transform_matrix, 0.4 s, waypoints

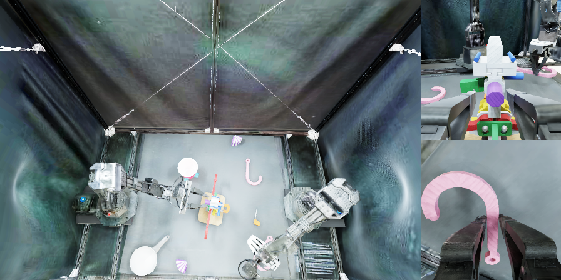R -200 -222 63, 1 0 -100, 71 70 0, 13. L 2 22 146, -16 -99 -3, -99 16 -1, 35. Camera -219 16 1240, 44 -1 -90, 1 -100 1
right matrix: -0.701 0.713 0.006 -0.200 0.713 0.701 -0.001 -0.222 -0.005 0.003 -1.000 0.063; gripper: 0.013
left matrix: -0.013 -0.987 -0.161 0.002 -0.027 0.162 -0.986 0.022 1.000 -0.009 -0.029 0.146; gripper: 0.035

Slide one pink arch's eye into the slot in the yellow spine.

right matrix: -0.949 0.315 -0.001 -0.206 0.315 0.949 0.001 -0.187 0.001 0.000 -1.000 0.065; gripper: 0.000
left matrix: -0.014 -0.987 -0.161 0.002 -0.027 0.161 -0.987 0.022 1.000 -0.009 -0.029 0.146
